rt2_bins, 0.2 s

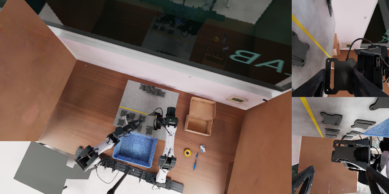R 391 -38 236, -13 84 -53, -98 -19 -5, 78. L 371 20 199, 75 -65 -12, 7 -10 99, 39. Camera 228 -86 1475, 25 10 -96, 31 -95 -1

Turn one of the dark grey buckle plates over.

0 127 132 128 128 128 127 40 128 128 129 128 127 129 255
